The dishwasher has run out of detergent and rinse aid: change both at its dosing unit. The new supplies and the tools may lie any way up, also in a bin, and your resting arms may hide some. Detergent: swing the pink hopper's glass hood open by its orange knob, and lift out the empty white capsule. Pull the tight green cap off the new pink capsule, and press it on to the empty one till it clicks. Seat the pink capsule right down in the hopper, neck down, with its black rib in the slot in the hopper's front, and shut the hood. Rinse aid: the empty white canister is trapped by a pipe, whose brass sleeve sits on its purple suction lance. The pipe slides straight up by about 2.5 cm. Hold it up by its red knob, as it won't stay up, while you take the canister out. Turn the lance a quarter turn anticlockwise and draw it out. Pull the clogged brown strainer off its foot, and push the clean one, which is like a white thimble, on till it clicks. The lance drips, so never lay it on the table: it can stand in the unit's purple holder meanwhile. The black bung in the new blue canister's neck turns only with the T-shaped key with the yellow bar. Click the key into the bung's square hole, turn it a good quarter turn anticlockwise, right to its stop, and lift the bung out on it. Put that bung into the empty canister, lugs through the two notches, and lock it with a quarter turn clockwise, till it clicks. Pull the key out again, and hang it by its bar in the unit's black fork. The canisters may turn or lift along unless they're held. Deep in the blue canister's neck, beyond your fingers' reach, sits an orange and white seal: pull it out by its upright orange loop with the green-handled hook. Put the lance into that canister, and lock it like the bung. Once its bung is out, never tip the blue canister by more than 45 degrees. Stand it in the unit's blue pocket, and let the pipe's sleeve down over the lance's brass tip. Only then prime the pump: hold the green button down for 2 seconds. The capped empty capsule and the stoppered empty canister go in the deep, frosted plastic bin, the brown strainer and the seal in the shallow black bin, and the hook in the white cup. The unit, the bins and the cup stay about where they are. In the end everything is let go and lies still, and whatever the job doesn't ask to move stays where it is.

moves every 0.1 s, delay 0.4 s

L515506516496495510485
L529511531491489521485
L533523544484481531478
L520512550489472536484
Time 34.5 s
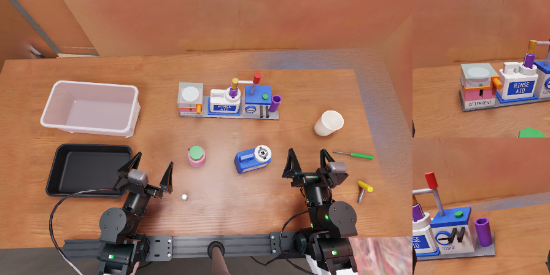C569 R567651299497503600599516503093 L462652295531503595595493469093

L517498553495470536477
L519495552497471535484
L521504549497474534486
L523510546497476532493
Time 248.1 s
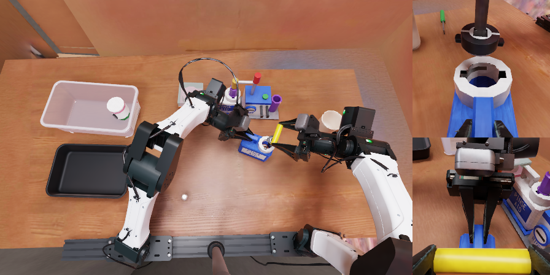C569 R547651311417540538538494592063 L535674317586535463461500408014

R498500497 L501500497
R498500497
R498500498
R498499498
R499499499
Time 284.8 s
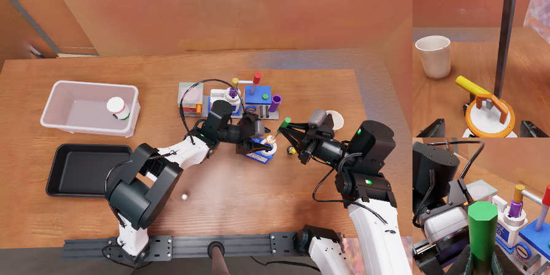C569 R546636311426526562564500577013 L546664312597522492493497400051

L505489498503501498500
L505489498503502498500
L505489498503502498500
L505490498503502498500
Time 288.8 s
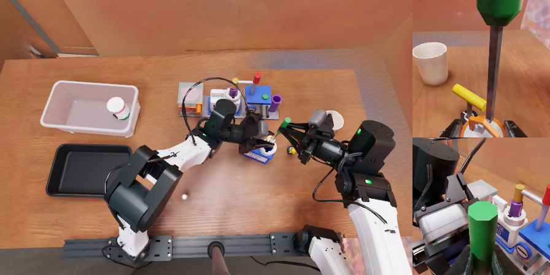C569 R546636311426526561564501577013 L548662311597522491491498400029

R507500492501500499490 L499499499
R507499490 L499499499
R507499489 L499498499
R504492491 L499498499
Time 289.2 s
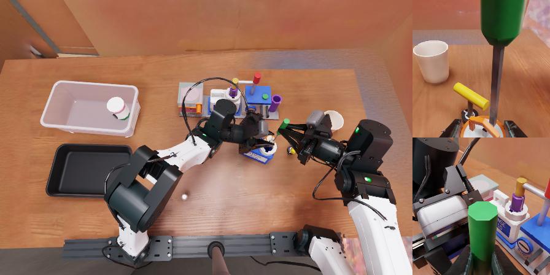C569 R547639311426529560563502577013 L548662311597523492492498400029

R501484494503498500490
R499476496503498500490
R498475497
R498475497
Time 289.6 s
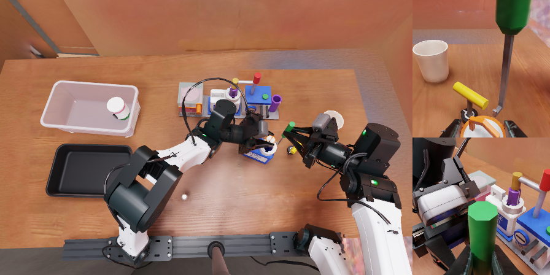C569 R550639309427530561565503576013 L548662311597523492492498400029

R498475497
R498484498
R498492498
R499499498
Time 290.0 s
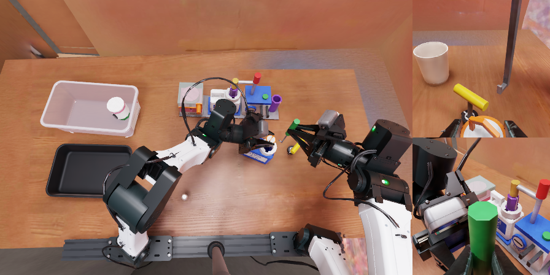C569 R551632308427529561564501576013 L548661311597522492492498400029

R499500498
R499500498
R499501498
R499501498
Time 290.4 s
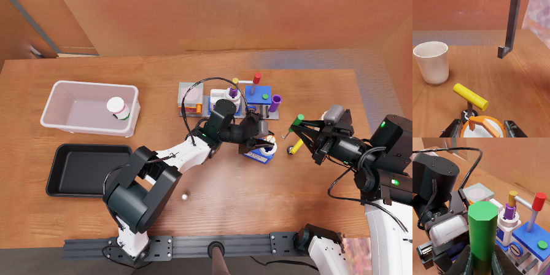C569 R550627308427529562564500577013 L548662311597522492492498400029

R498501498
R498501498
R498501498
R498501498
R498501498
R498501498
R498501498
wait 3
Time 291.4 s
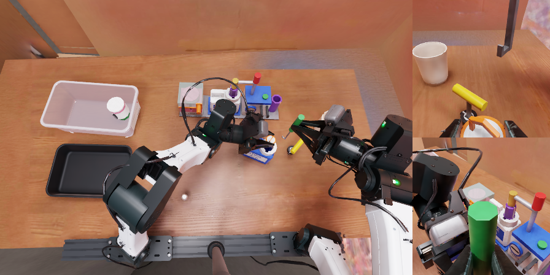C569 R551627308427528562564500577013 L548661310597522491492498400029

R522508512499503499490 L469497499492488502490
R544515524498507498490 L438493498484477504490
R560519534499510496490 L420489500478468506490
R562521535500510495490 L419486506477464506490
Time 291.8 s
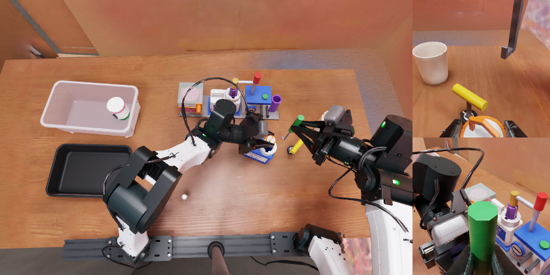C569 R550627308426528561564501577013 L548661310597522491492498400029

R561516534501510493490 L421495504475464507490
R562516534501510493490 L421503504475464507490
R563518535500511493490 L421505505476464507490
R565521535499512493490 L421505505478464507490
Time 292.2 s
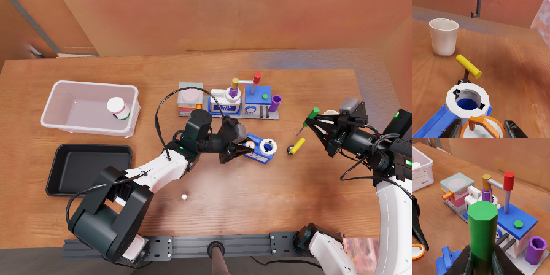C569 R565633316433533566571506570013 L528660306596528506512480403029

R564522534498512493490 L421503506480465507490
R562523532497512494490 L421500508482466507490
R542530521498509495490 L420504506482467508490
R524536511499506497490 L420504506483468509490
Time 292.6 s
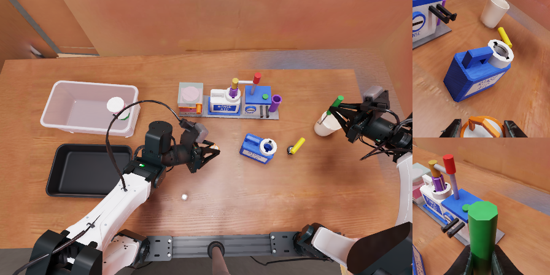C569 R586639328442536573579504561013 L501661304586542530548456424029

R509539503498503499490 L419504508484469510490
R503547498495503502490 L418507508484471512490
R502550496495503503490 L417512506483472513490
R501550496495502503490 L416517504482473513490
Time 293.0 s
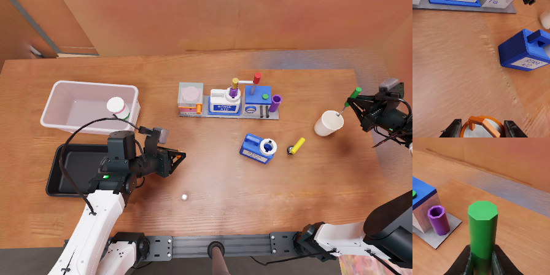C569 R603646337452539579585498553013 L475665301568560543573442465029

R500549496495502503490 L415519502481473513490
R500548496495502503490 L414521500479472513490
R500540495495502503490 L414524497478472513490
R499534495495502502490 L414526495477471512490
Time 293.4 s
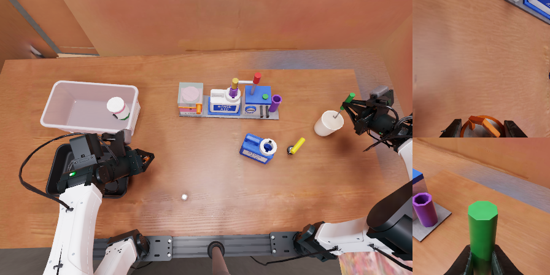C569 R604657339453539580585496552013 L449670300547575546582444508029

R500528495496502502490 L437534493481478509490
R500527495497502502490 L460541493485485507490
R499523495496502502490 L482540496491493505490
R498518494496502502490 L495540495493497503490
